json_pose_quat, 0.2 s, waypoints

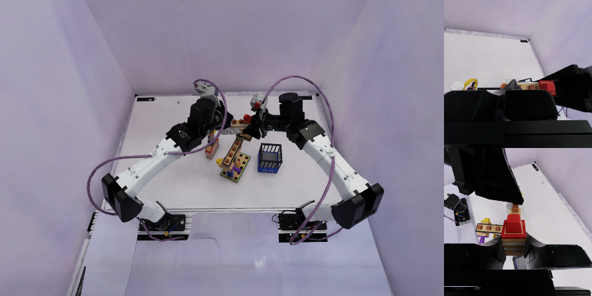R 296 -56 309, 37 85 -37, 92 -40 1, 31. L 331 4 336, 80 -51 -31, -33 -81 48, 0. Camera -178 27 953, 51 1 -86, 0 -100 -2
{"right": {"position": [0.296, -0.056, 0.309], "rotation": [0.305, -0.689, -0.458, -0.472], "gripper": 0.031}, "left": {"position": [0.331, 0.004, 0.336], "rotation": [0.307, 0.809, -0.016, 0.500], "gripper": 0.000}}

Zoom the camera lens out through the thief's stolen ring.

{"right": {"position": [0.292, -0.064, 0.288], "rotation": [0.303, -0.718, -0.451, -0.436], "gripper": 0.000}, "left": {"position": [0.338, 0.021, 0.318], "rotation": [0.307, 0.810, -0.017, 0.499]}}
